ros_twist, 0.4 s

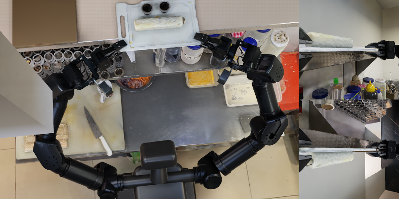R 478 -189 794, 50 87 0, 1 0 100, 18. L 476 95 795, 50 -86 0, 0 0 -100, 17. Camera -97 50 2076, 27 -3 -96, -10 -99 0

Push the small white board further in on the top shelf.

right_twist: {linear: {x: -0.063, y: 0.000, z: 0.000}, angular: {x: 0.00, y: 0.00, z: 0.00}}
right_gripper: {position: 0.019}
left_twist: {linear: {x: -0.064, y: -0.002, z: -0.001}, angular: {x: 0.01, y: 0.00, z: 0.00}}
left_gripper: {position: 0.018}
